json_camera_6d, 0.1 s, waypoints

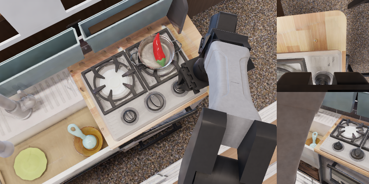R 113 -18 764, -5 19 98, 40 90 -15, 6. Camera 767, 0 -24 -97
{"arm": {"position": [0.113, -0.018, 0.764], "rotation": [0.914, -0.388, 0.119, 0.403, 0.902, -0.153], "gripper": 0.006}}

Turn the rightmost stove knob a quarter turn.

{"arm": {"position": [0.113, -0.018, 0.764], "rotation": [0.911, -0.395, 0.122, 0.410, 0.898, -0.158], "gripper": 0.020}}
